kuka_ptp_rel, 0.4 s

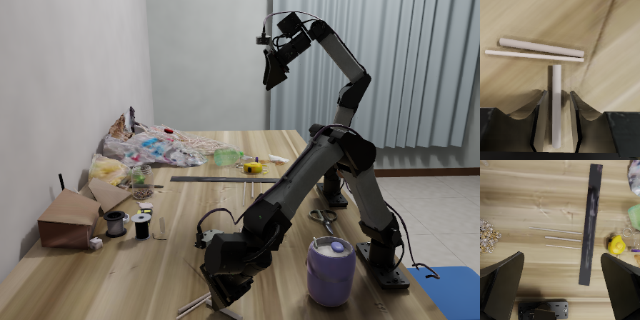R joints -10 77 126 -87 -6 -10, 249 -271 425, 78 -5 -62, 0 -100 7, 87. L joints 29 122 82 -32 41 63, 427 372 21, 53 -46 -71, -65 -76 1, 25. Camera 424 1114 597, -6 -95 -31, -100 6 0

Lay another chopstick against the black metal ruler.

L: PTP_REL {A1 -0.07, A2 -0.01, A3 -0.06, A4 0.15, A5 -0.15, A6 0.05}
L: GRIP(0.0)
